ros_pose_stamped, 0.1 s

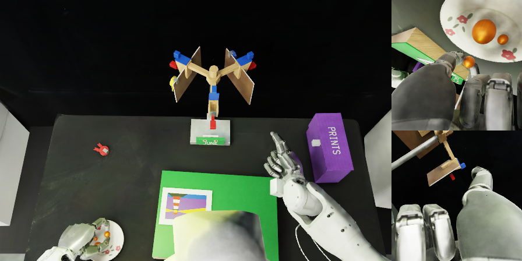R 535 -178 208, 68 67 29, -48 11 87, 93, tips -62 -45 199, -60 -153 199, -22 -77 99, -1 -79 92, 17 -86 81. L 255 342 46, 17 -51 -84, 97 25 4, 17, tips -42 86 193, -42 111 194, -20 76 100, 0 77 94, 19 84 83. Camera 49 44 1232, 45 1 -90, 2 -100 -1
right_pose: {position: {x: 0.5346, y: -0.1781, z: 0.2083}, orientation: {x: 0.108, y: 0.587, z: 0.658, w: 0.459}}
right_gripper: {position: 0.0929}
right_thumb: {thumb_x: -0.0619, thumb_y: -0.0452, thumb_z: 0.1994}
right_index: {index_x: -0.0603, index_y: -0.1527, index_z: 0.1986}
right_middle: {middle_x: -0.0216, middle_y: -0.0770, middle_z: 0.0995}
right_ring: {ring_x: -0.0012, ring_y: -0.0793, ring_z: 0.0920}
right_little: {little_x: 0.0166, little_y: -0.0856, little_z: 0.0807}
left_pose: {position: {x: 0.2551, y: 0.3415, z: 0.0461}, orientation: {x: 0.593, y: 0.755, z: -0.155, w: 0.232}}
left_gripper: {position: 0.0168}
left_thumb: {thumb_x: -0.0421, thumb_y: 0.0856, thumb_z: 0.1931}
left_index: {index_x: -0.0419, index_y: 0.1109, index_z: 0.1944}
left_middle: {middle_x: -0.0203, middle_y: 0.0758, middle_z: 0.1000}
left_ring: {ring_x: -0.0001, ring_y: 0.0775, ring_z: 0.0939}
left_little: {little_x: 0.0188, little_y: 0.0844, little_z: 0.0831}

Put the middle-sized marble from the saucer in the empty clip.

right_pose: {position: {x: 0.5337, y: -0.1819, z: 0.2043}, orientation: {x: 0.108, y: 0.594, z: 0.654, w: 0.456}}
right_gripper: {position: 0.0945}
right_thumb: {thumb_x: -0.0618, thumb_y: -0.0458, thumb_z: 0.1995}
right_index: {index_x: -0.0601, index_y: -0.1523, index_z: 0.1987}
left_pose: {position: {x: 0.2550, y: 0.3414, z: 0.0462}, orientation: {x: 0.593, y: 0.755, z: -0.156, w: 0.232}}
left_gripper: {position: 0.0077}
left_thumb: {thumb_x: -0.0423, thumb_y: 0.0853, thumb_z: 0.1933}
left_middle: {middle_x: -0.0204, middle_y: 0.0760, middle_z: 0.0999}
left_ring: {ring_x: -0.0001, ring_y: 0.0775, ring_z: 0.0938}
left_little: {little_x: 0.0187, little_y: 0.0845, little_z: 0.0830}
